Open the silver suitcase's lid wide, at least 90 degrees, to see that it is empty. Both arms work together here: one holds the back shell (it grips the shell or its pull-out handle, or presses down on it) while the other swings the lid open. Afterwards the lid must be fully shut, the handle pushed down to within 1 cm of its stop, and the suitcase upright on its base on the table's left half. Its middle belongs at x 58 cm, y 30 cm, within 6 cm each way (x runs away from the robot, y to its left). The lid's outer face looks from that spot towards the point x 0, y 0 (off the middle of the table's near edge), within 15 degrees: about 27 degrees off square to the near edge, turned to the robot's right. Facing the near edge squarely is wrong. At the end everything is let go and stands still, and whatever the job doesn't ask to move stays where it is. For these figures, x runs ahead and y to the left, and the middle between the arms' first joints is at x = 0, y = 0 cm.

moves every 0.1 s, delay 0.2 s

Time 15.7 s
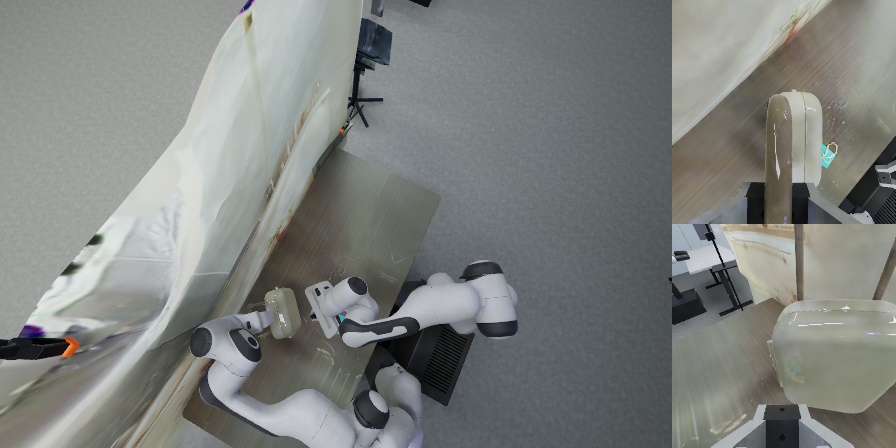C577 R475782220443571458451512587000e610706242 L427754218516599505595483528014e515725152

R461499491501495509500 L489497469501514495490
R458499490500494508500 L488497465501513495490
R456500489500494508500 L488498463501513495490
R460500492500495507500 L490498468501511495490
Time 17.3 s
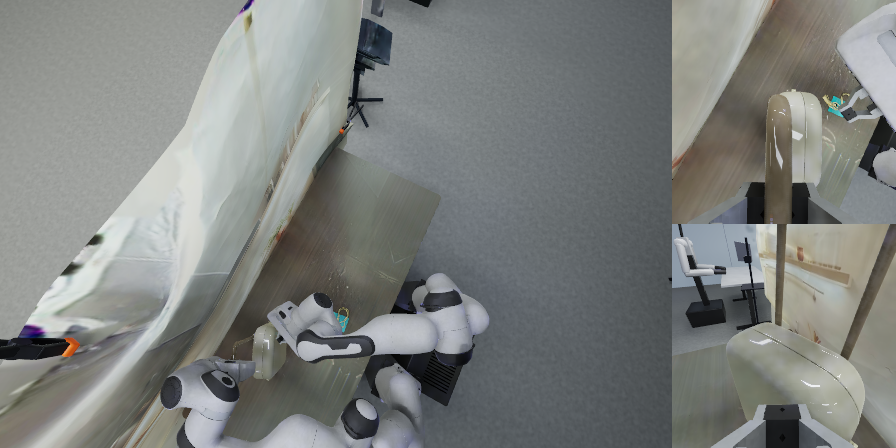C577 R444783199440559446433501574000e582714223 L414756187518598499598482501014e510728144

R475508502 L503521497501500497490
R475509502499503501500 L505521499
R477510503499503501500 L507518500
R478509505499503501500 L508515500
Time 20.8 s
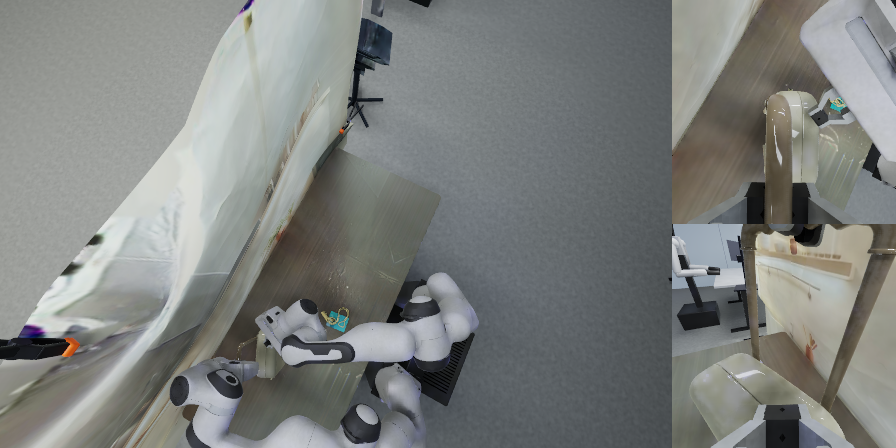C577 R430791195438557447435500576000e569723217 L414769184522598500598478500014e512726140

L483509504
L485508504
L487507504
L489506504
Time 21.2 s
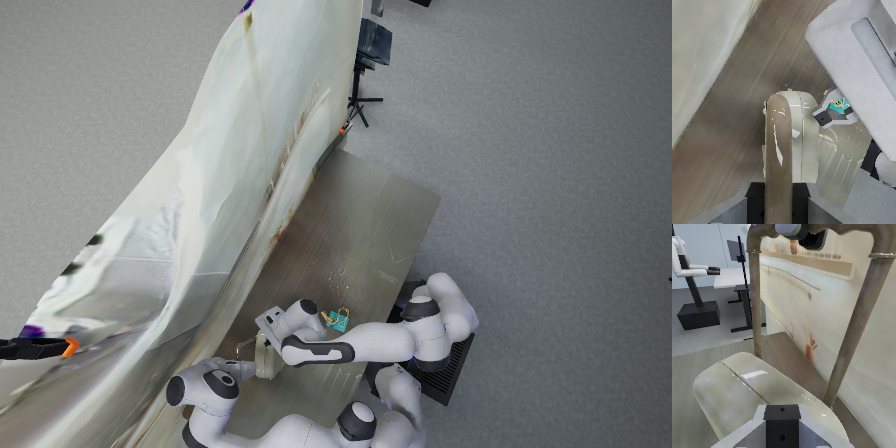C577 R430791194438557447435500576000e569723217 L412770183524597500597476500014e509728141

L490505503
L490505503
L490505503
L490505503
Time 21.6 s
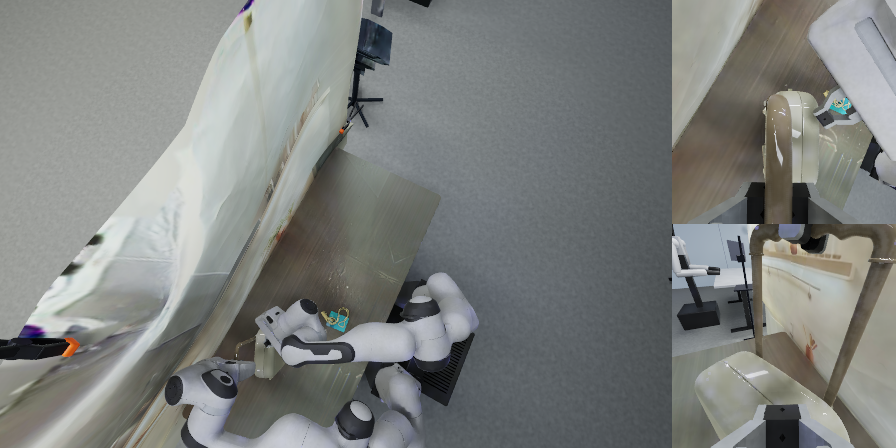C577 R430792195438557447435500576000e569724216 L411770184525597500597475500014e508729141

L490505503
R494506500 L490505503
R488512500 L490505503
R488516500 L491505503
R489516500 L491506503
R491515500 L491506503
R493512500 L491506503
R494512501 L490506503
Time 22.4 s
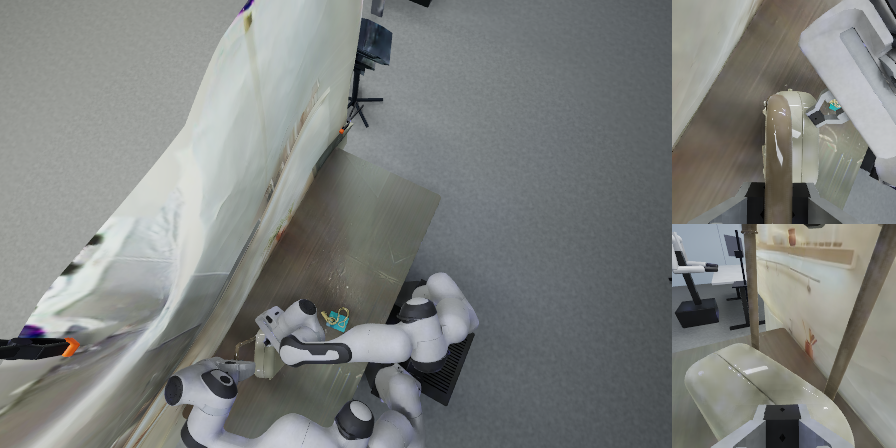C577 R429796195438559448435500576000e567725215 L411770184525597500597475500014e508729141

R494513501 L491506503
R495519501 L491506504
R495526501 L491506504
R501525501500497500500 L491506504
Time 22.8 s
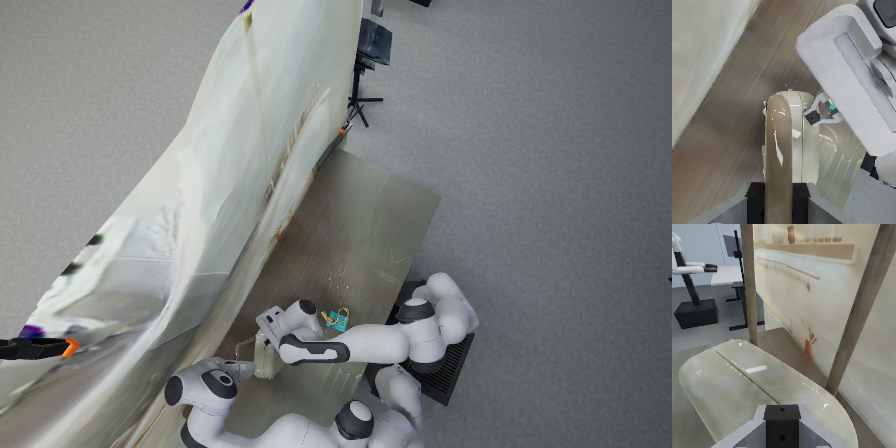C577 R428798194438558447436500576000e566726215 L411771183525597500597475500014e508730141

R506525500501496499500 L491506504
R518524498501493499500 L492505504
R530524496501490498500 L492505504
R543524491500487497500 L492505504
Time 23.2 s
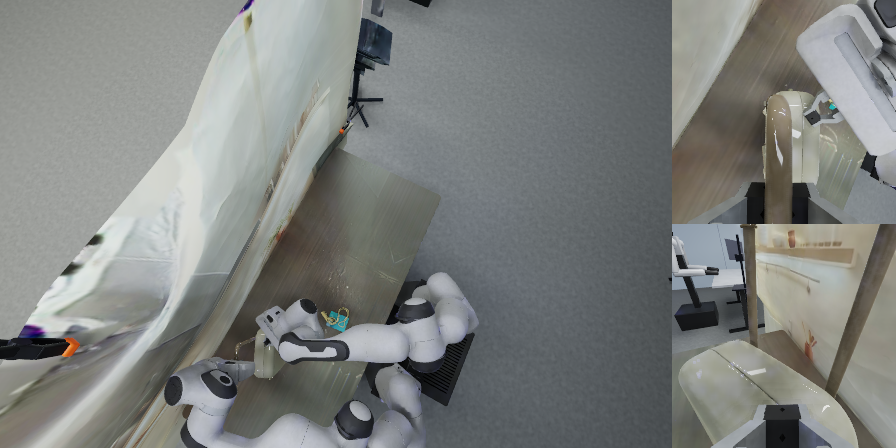C577 R428798194437556447435499576000e566726215 L411771183525597501597475500014e508730141

R555523486500484496500 L492506504
R561523480500482496500 L492506504
R565523474500481496500 L491506504
R564524468501480496500 L491506504
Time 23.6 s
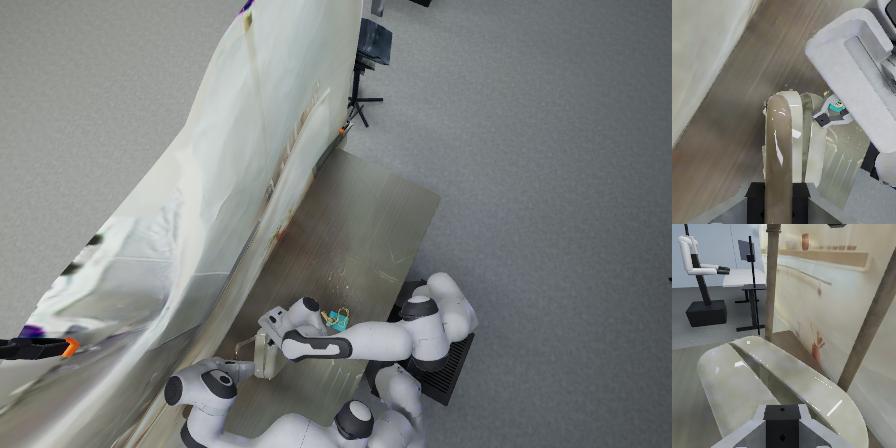C577 R434797193440555442430497571000e569723217 L411771183525597501597475500014e508730141

R563524463501480495500 L491506504
R559524458501480495500 L491506504
R556525454501480495500 L491507504
R550525450502480496500 L491507504
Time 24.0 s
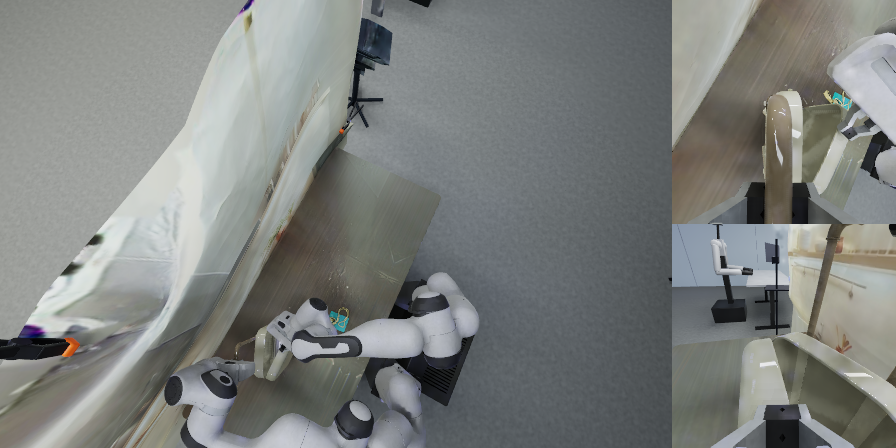C577 R446797187448555435421497561000e576718220 L411771183525597501597475500014e508730141

R546526448502480496500 L491507504
R539526445502480496500 L491507504
R533526445502480496500 L491507504
R525527447502481497500 L491507503
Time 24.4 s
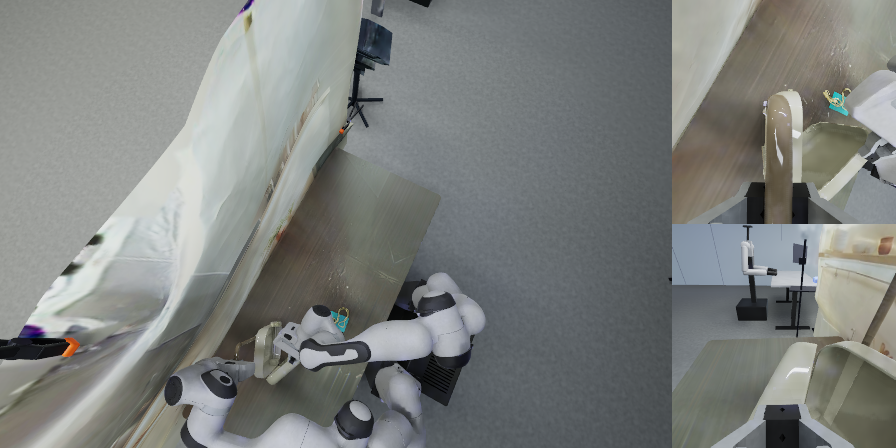C577 R456796175458555428413498549000e580716221 L411771183525597501597475499014e508730141

R518527449503482497500 L491507503
R511527454503483497500 L491507503
R506527460503484497500 L490508503
R503527466503486497500 L490508503
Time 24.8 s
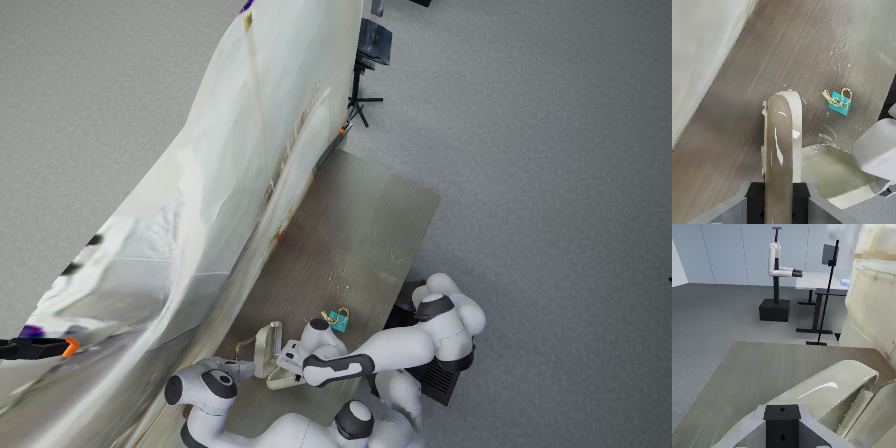C577 R462796160470555422406498535000e580716218 L411771184525597500597475499014e508730142

R503527477503490496500 L490508503
R501528482503492496500 L490508503
R501527485503492496500 L490508503
R500527486503492496500 L490508504
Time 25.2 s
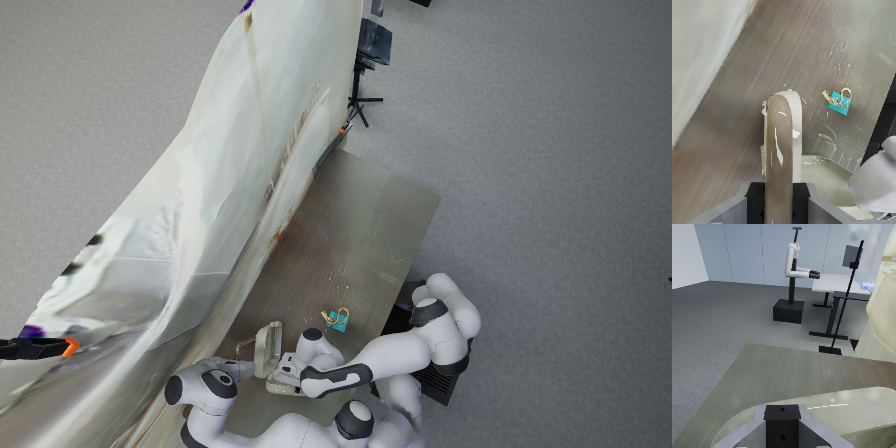C577 R462796150477555419403497525000e577718215 L412771184525597500597475499014e508730142

R500527487503493496500 L490508504
R500527488503494496500 L490508504
R500527489503494496500 L490508504
R500527489503494496500 L490508504
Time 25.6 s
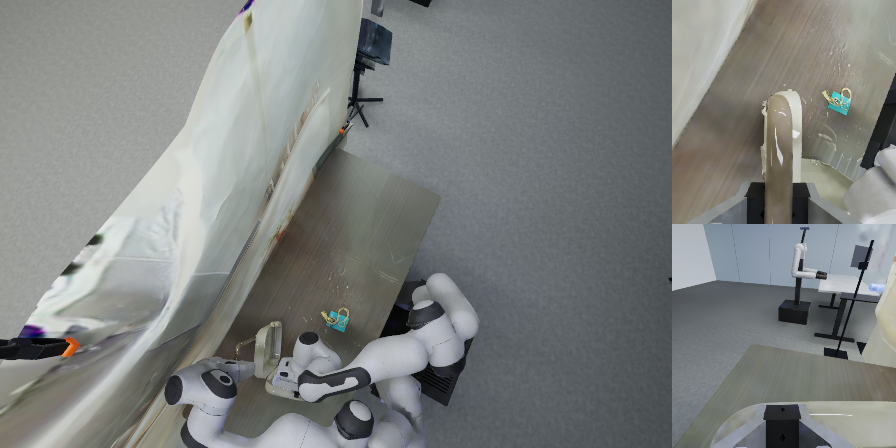C577 R461796147481555419402497521000e575720214 L412771183525597500597475499014e508730142

R500527490503494496500 L490508504
R501527493503495496500 L490508504
R502527496503495496500 L490508504
R503527499504496496500 L490508504
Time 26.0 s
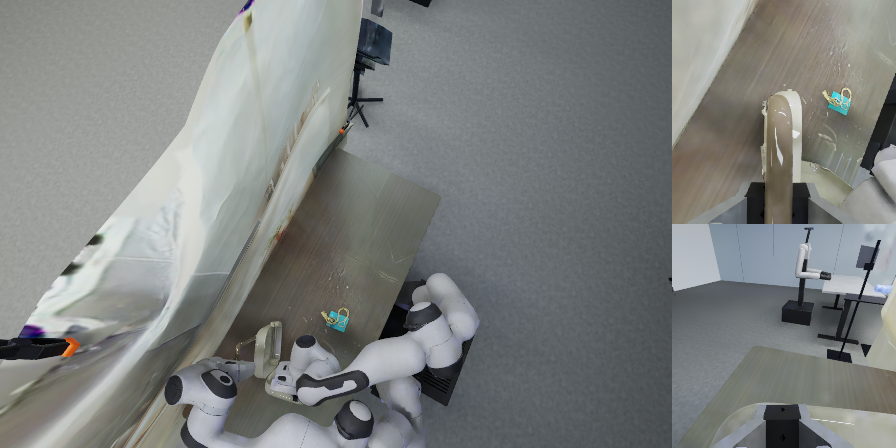C577 R461796143483555418402497519000e574721213 L412771183525597500597475499014e508730142

R503527500504496496500 L490508504
R504527501503497496500 L490508504
R504527501503497496500 L490508504
R504527501503497496500 L490508504
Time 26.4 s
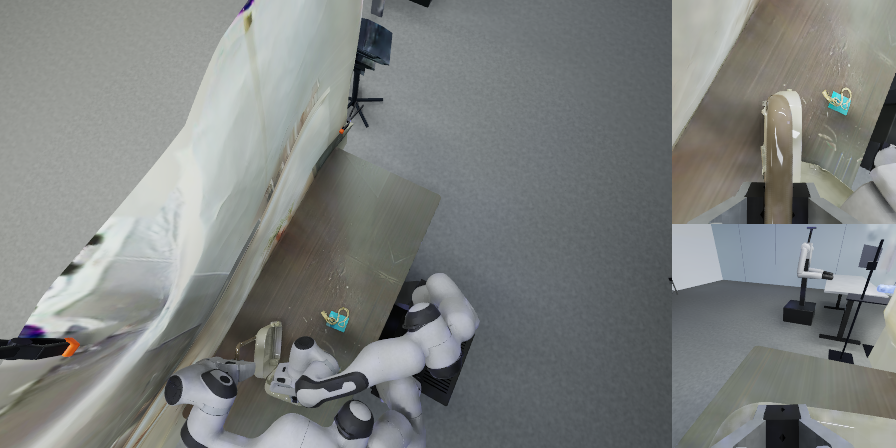C577 R460796143484555418402497517000e573722212 L412771183525597500597475499014e508730142

R504527501503497496500 L490508504
R504527512503501496500 L489508504
R505528522503506496500 L488508504
R506528537503510496500 L487509504
R507527552503513497500 L486509504
R505527563504515497500 L485509503
R502527570504516498500 L484508502
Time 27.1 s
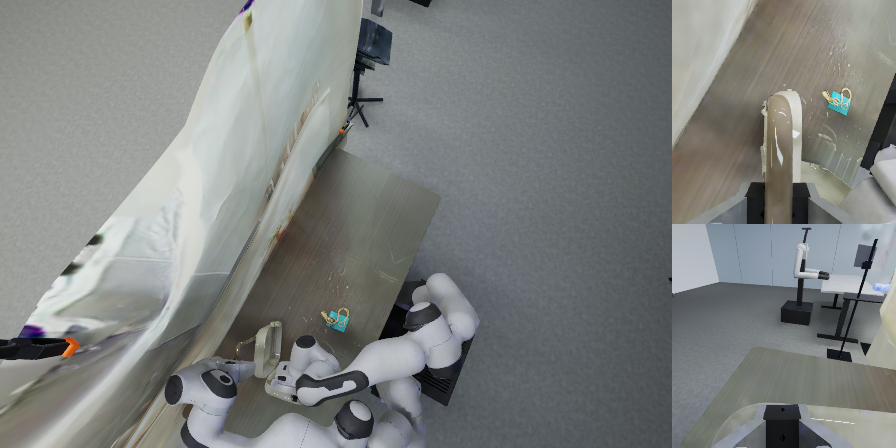C577 R461796145481554418402499521000e574721213 L412771184525597500597475499014e508730142

R501527557505512499500 L485507501
R497527555505512499500 L485506501
R493527552504512499500 L485506500
R495527540504509499500 L485506500
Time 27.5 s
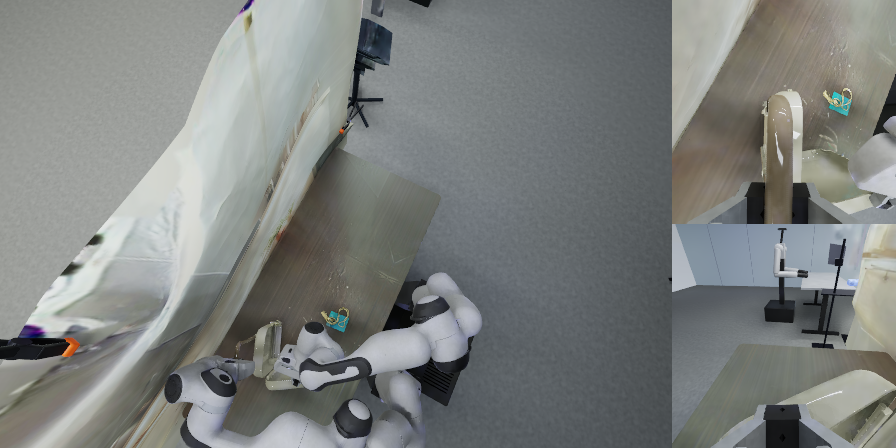C577 R460796159471555421406501534000e578717218 L411772184526597501597474498014e507731142

R492527541504510499500 L486506500
R489527542504511499500 L486506500
R484528543503513498500 L486506500
R479528544503513498500 L486506500
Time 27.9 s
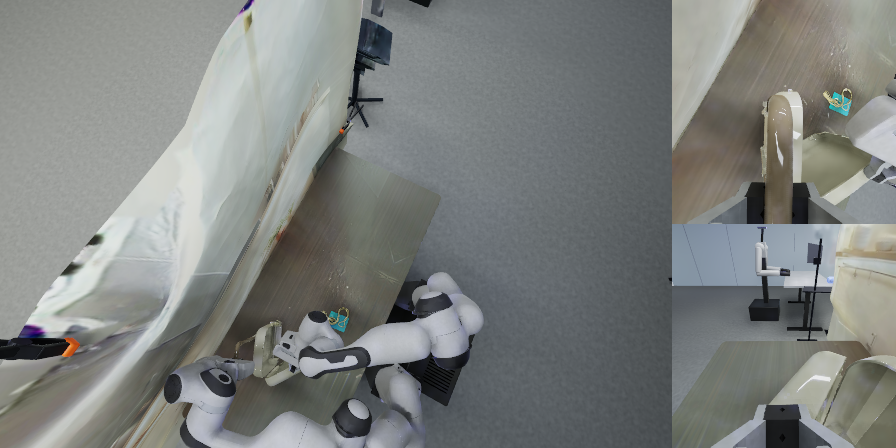C577 R456796171463555425411500545000e578716220 L411772184526597501597474498014e506731142

R474528541503513498500 L486506500
R469528540503513497500 L485507500
R464528536502514497500 L485507500
R460528533502515496500 L485507500
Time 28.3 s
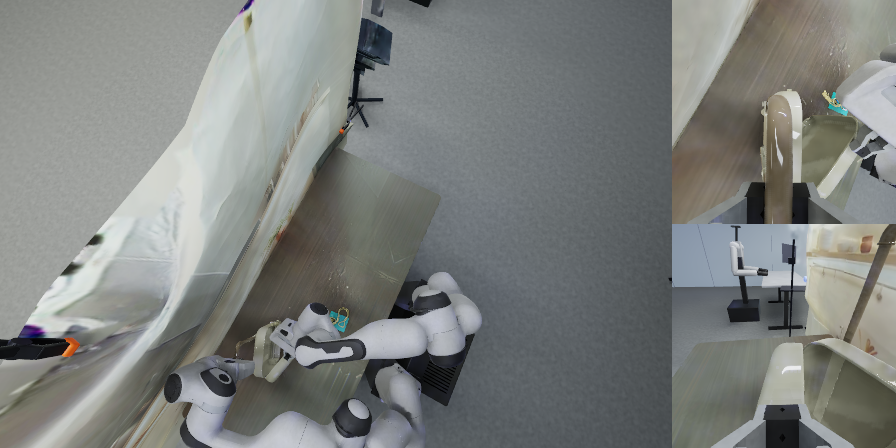C577 R449797182452555432418499557000e576717221 L411772184526597500596474498014e506731142

R470528525502511496500 L485507500
R470527520502510496500 L485507500
R471527517501510496500 L485507500
R476527514501508497500 L485507500
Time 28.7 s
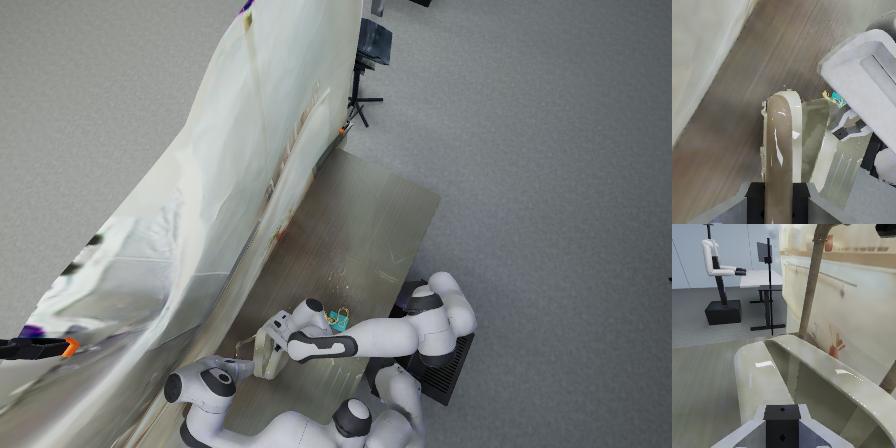C577 R439797189444555438425499566000e571721220 L411772184526597500596474498014e506731142

R476527512501508497500 L485507500
R478527511501507497500 L485507500
R481526509502506496500 L485507500
R483526508501505496500 L485507500
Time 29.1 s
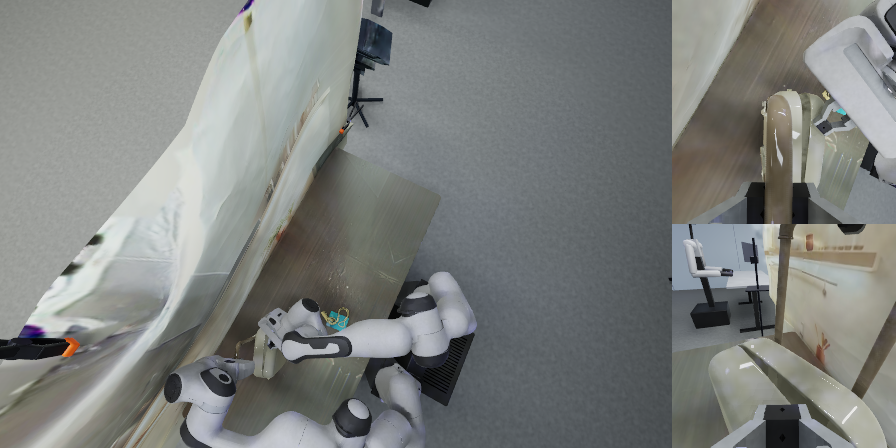C577 R432798192440555442430499571000e567724219 L411772184526596500596474498014e506731142

R485525507501504496500 L485507500
R486525507502504497500 L486507500
R484524507502503497500 L487507500
R482524507503503497500 L488506500
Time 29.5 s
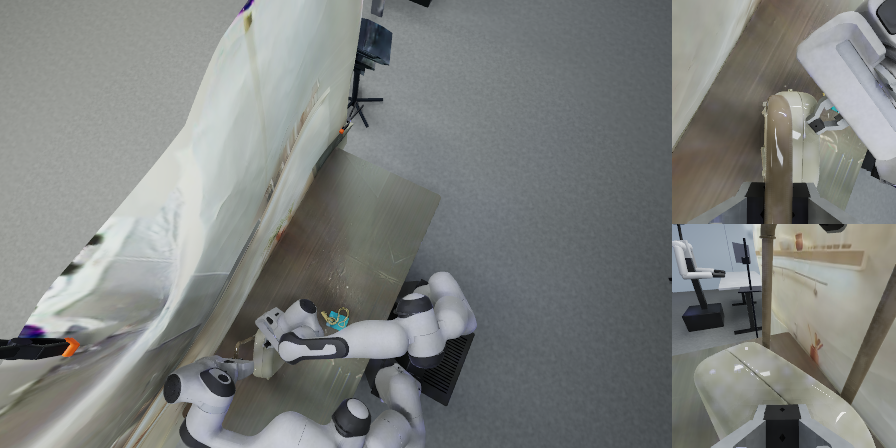C577 R429798192438555444433500574000e565726218 L410772184526597501597474498014e506732142

R483524507503502497500 L489506500
R483524507503502497500 L489506500
R483523507503501498500 L489506500
R485523507503501498500 L489506500
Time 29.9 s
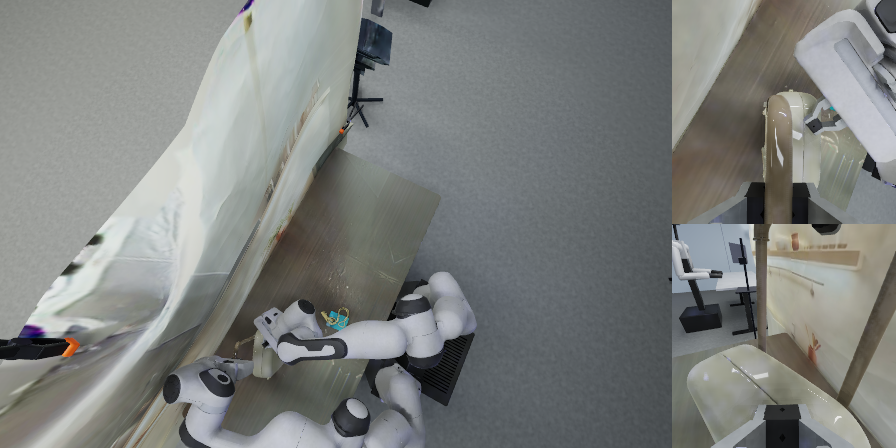C577 R427798192438555445434500575000e564727218 L410773184526597501597474498014e506732142

R487523507503501497500 L490506500
R489523506503501497500 L490506500
R490523506502501497500 L490506500
R491523506502501497500 L490506500
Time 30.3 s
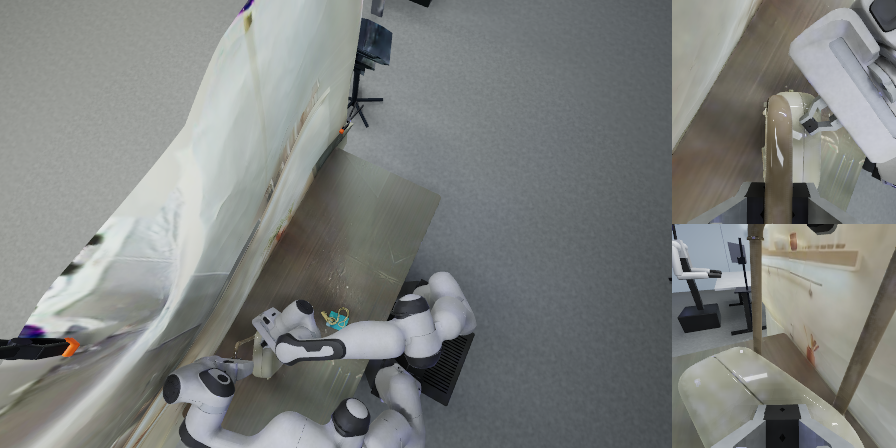C577 R425798192437555445434500575000e563728218 L410773184526597501597474498014e506732142

R492523506502501497500 L490506500
R492523506502501497500 L490506500
R492523506502501498500 L490506500
R493509508502501498500 L490506500
R494494511502501498500 L490506500
R501484518502501498500 L490507500
R507474525 L490508500
R517469530 L492518500
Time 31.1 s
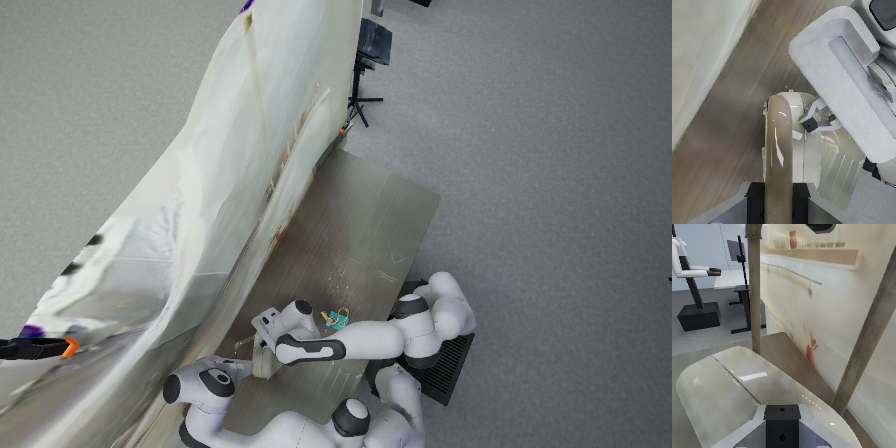C577 R425797193438556446434500575000e563728218 L410773184526597501597474498014e506732142

R527468532 L494528500
R537474534 L496538500498499502490
R544480535498498497500 L498542500
R548485535498497497500 L501542499499500503490
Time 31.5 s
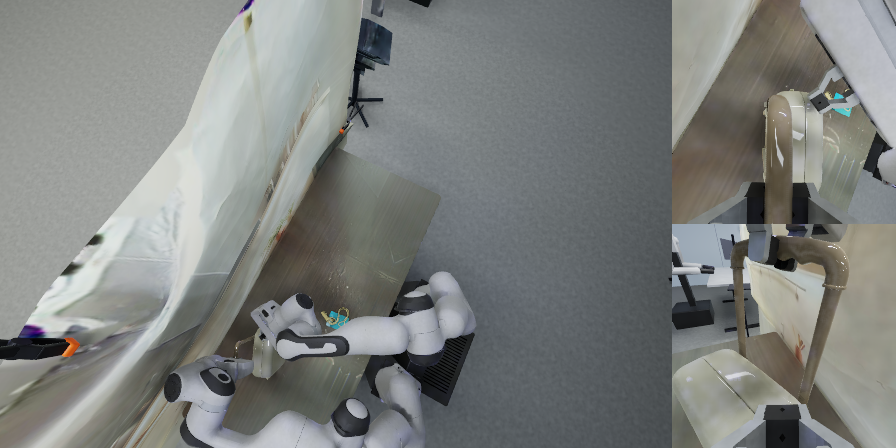C577 R425791202436557449436497577000e566725221 L409775184526597501597474498014e506732142

R550487534498496498500 L503539499499500504490
R551489533499495499500 L504537499499500504490
R550490532499495499500 L505535498499500504490
R541492521499495499500 L503525499499500504490
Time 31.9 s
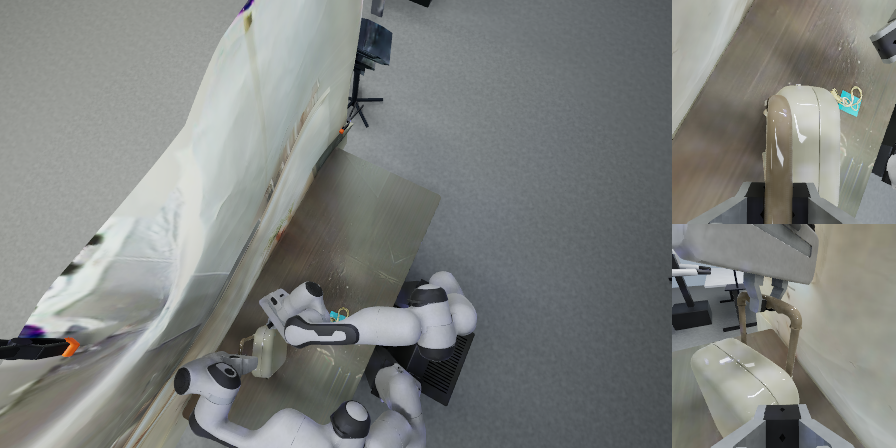C577 R434787213435558450438499579000e574718226 L410787185526596501596474498014e506731140

R538493518499495499500 L503526499499500504490
R535494515499495500500 L503525499499500504490
R531495513499495500500 L503524499499501503490
R525495508499495500500 L503524499499501503490
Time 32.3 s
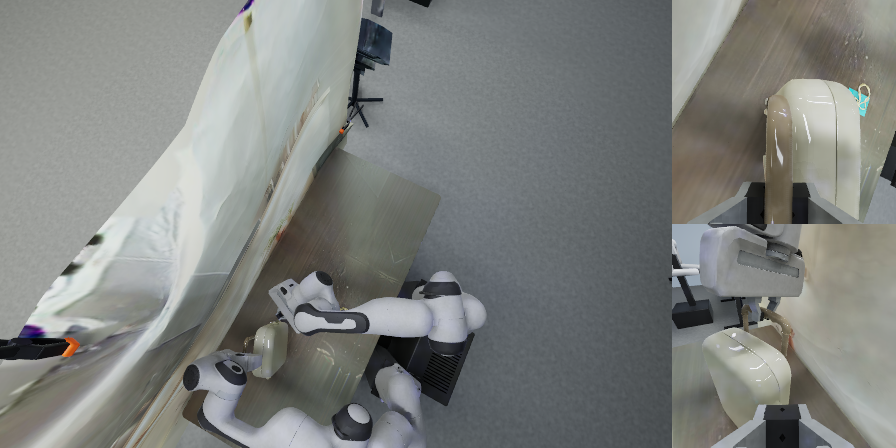C577 R443785222436558450438499579000e581714230 L411795184525597500597475498014e508730139

R519496503499495500500 L502521499499501503490
R515496499499495500500 L502519500499501503490
R512497497499495500500 L501515500499501503490
R511497497499495500500 L501513500
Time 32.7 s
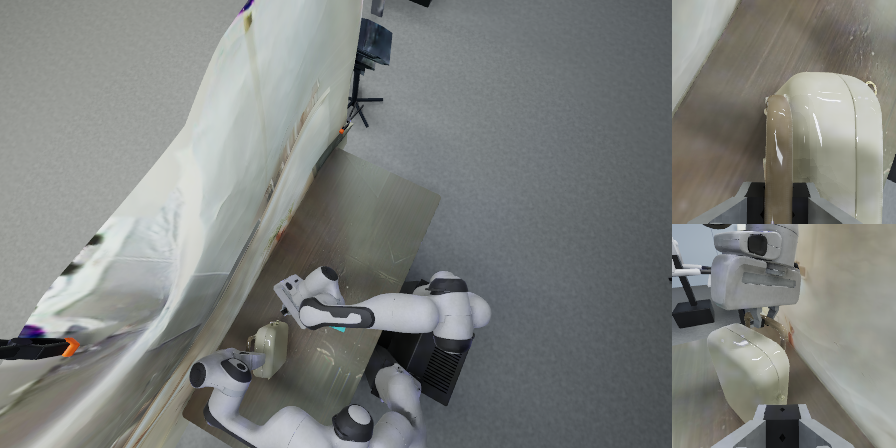C577 R447785225436558450438500578000e584712232 L413801184525597500597475498014e508729138

R511497498499496500500 L500512500
R509496499500497500500 L500513500
R507497499 L500516500
R504498499 L500518500
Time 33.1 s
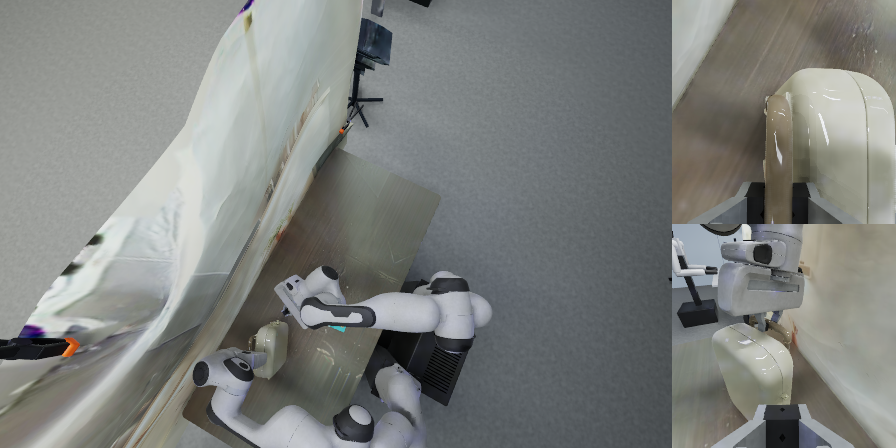C577 R448785225437558448436500577000e585712233 L413803184524597500597476498014e509728138

R502499498 L500518500
L499518500
R498502499 L499518500
R498501500 L498518500
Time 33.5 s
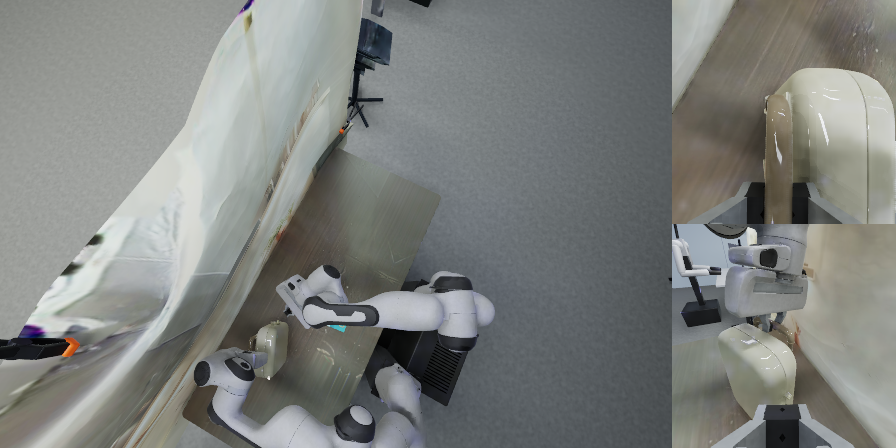C577 R450784224438558447435500576000e587711233 L414803184523597500597477498014e510728138

R498501501 L498518500
R498501501 L498518500
R498501501 L498518500
R498501501 L498518500
R498501500 L498518500
R498501500 L498518500
R498501500 L498518500
R498501500 L498518500
R498501500 L498518500
R498501500 L498510500
R498500500 L497503500
R498500500 L497503500500501501514
R498499500 L497503500500501501511
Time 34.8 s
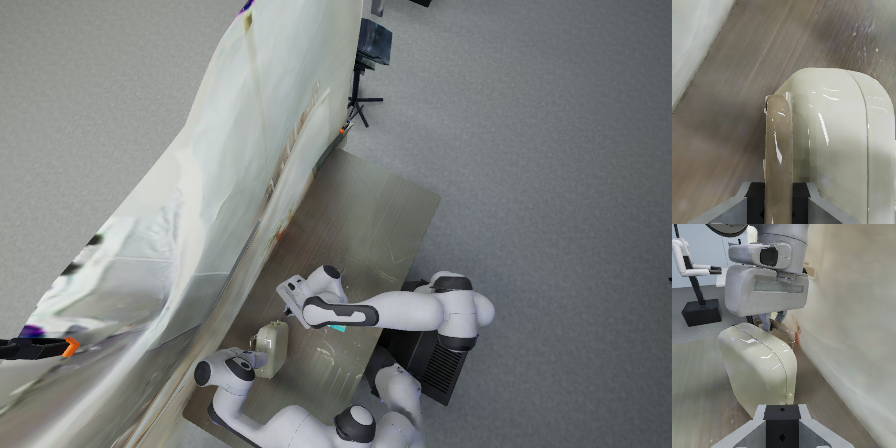C577 R450784224438558447435500576000e587711233 L414803184523597500597477498014e510728138

R498499500 L497503500500501501511
R498499500 L497502500
R498499500 L497502500
R498499500 L497502500
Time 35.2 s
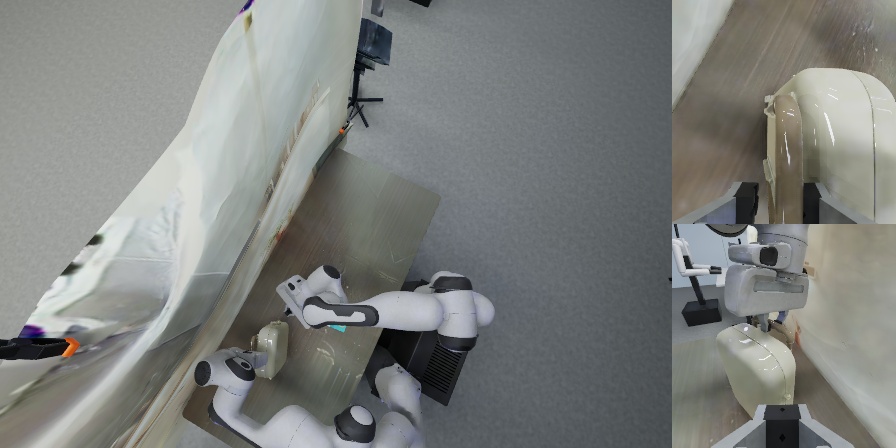C577 R450784224438558447435500576000e587711233 L414803184523597500597477497025e510728138

L497502500
L497491500
L496480500
L496464500500500502525
L494448500500500503525
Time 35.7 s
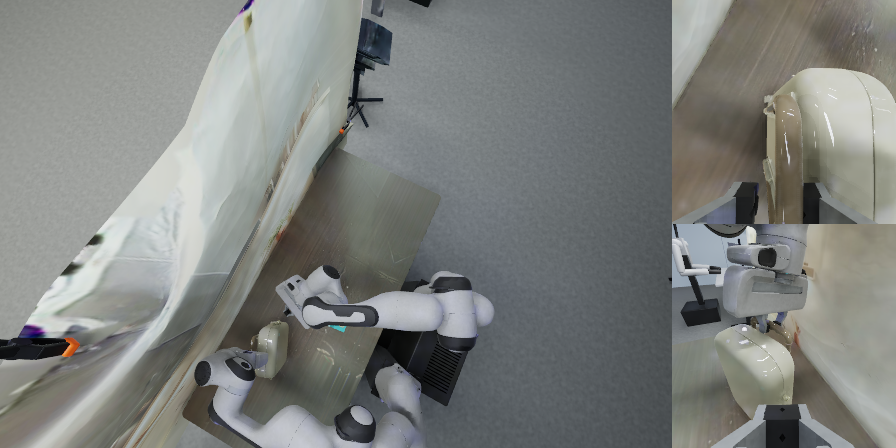C577 R450784224438558447435500576000e587711233 L414803184524597500597476497025e510727138

L497435500500500503540
L501429501500500503527
L500445502500500503517
L497464502500501503500
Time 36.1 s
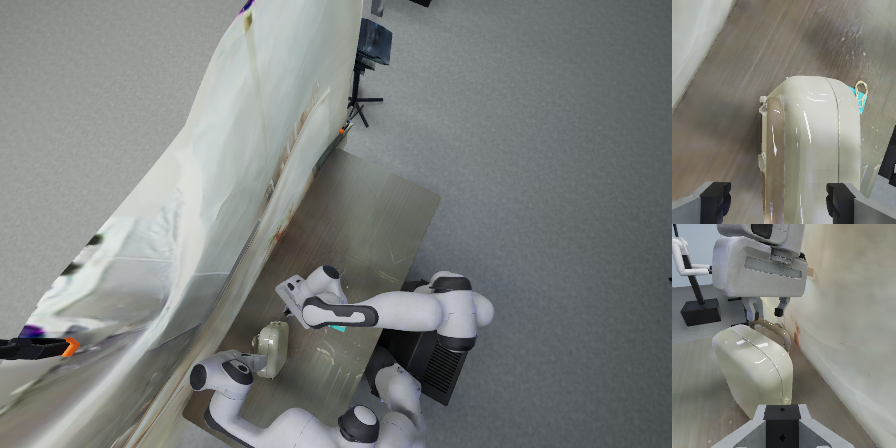C577 R450784224438558447435500576000e587711233 L416792184525597499597475498069e512725139

L494482502500501503500
L491491502
L491494502
L491494502
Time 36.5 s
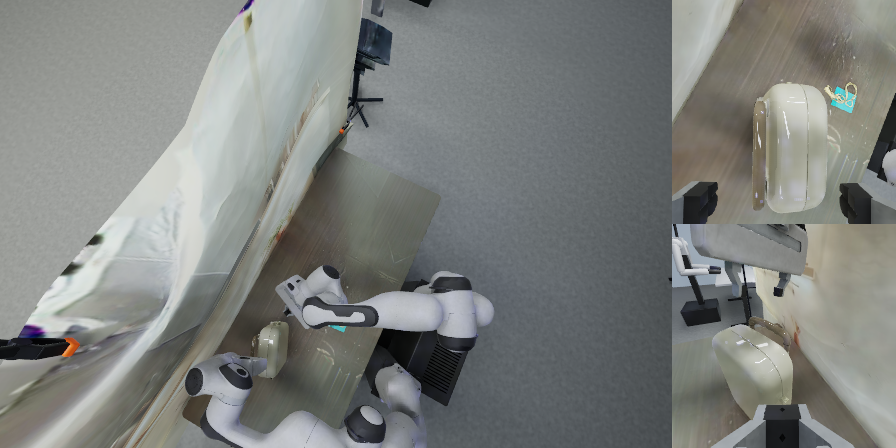C577 R450784224438558447435500576000e587711233 L418782184524597499597476497078e516723140

L491494502
L491495502
L493497501
L495500500
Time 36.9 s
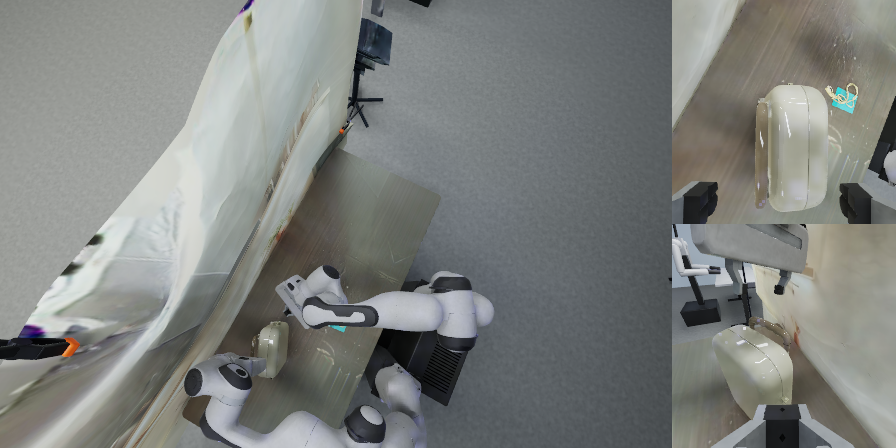C577 R450784224438558447435500576000e587711233 L417781184523597499597477497078e515723140

L498501499
hold
hold
hold
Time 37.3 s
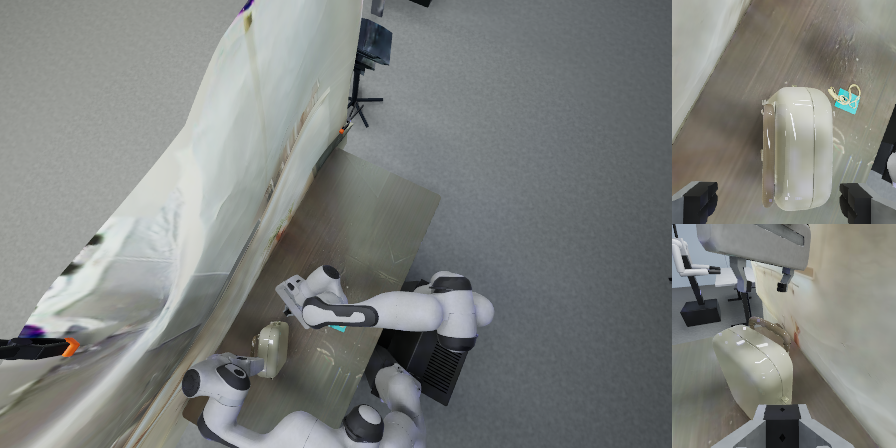C577 R450784224438558447435500576000e587711233 L415781184522598500598478497078e514724140

hold
hold
hold
hold
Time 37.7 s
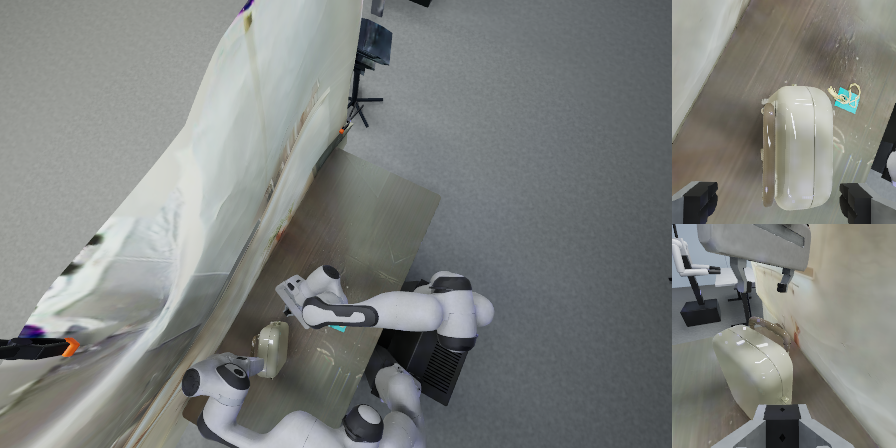C577 R450784224438558447435500576000e587711233 L415781184522598499597478497078e514724140

hold
hold
hold
hold
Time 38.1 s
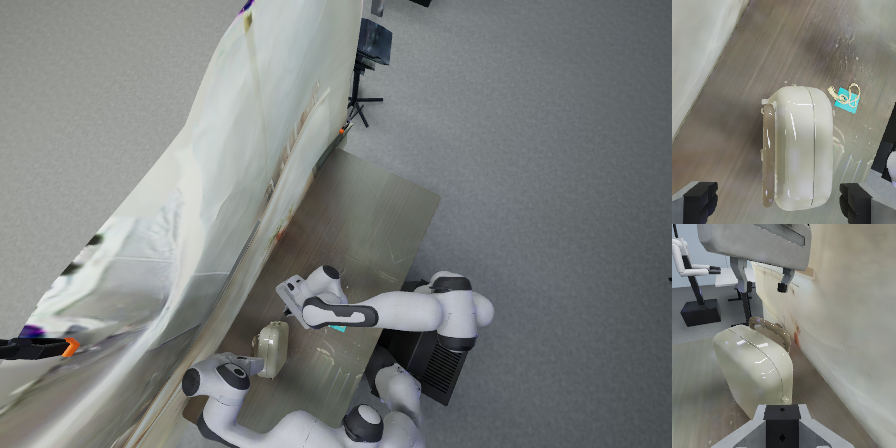C577 R450784224438558447435500576000e587711233 L415781185522598499597478497078e514724140

hold
hold
hold
hold
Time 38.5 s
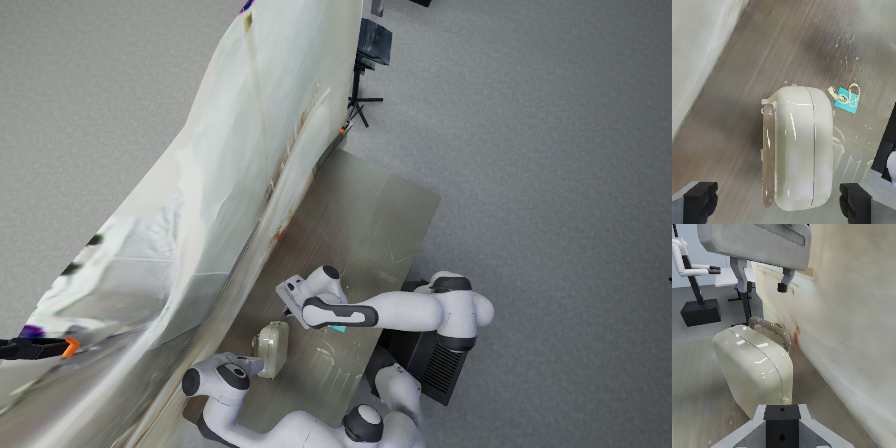C577 R450784224438558447435500576000e587711233 L415781185522598499597478497078e514724140

done
